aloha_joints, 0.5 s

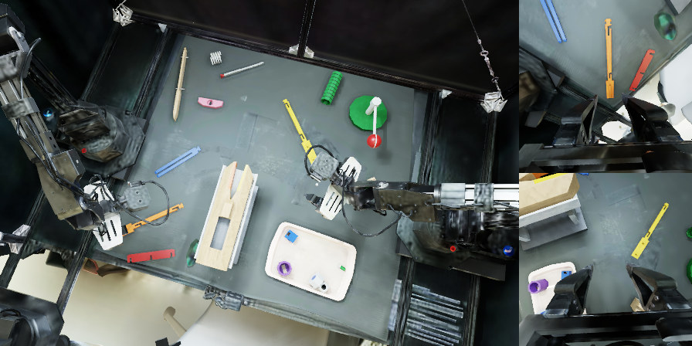R joints 5 -13 52 -39 20 57, 13 -124 103, 16 57 -80, 95 -30 -2, 62. L joints -54 -13 42 2 61 -94, -202 323 102, 2 -2 -100, -78 -63 0, 47. Camera -204 -40 936, 24 7 -97, 26 -97 0
[-0.935, -0.218, 0.729, 0.031, 1.057, -1.645, 0.76, 0.081, -0.234, 0.910, -0.676, 0.347, 0.991, 1.00]

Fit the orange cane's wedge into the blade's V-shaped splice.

[-0.975, -0.134, 0.776, 0.009, 0.943, -1.674, 0.74, 0.081, -0.234, 0.910, -0.676, 0.347, 0.991, 1.00]
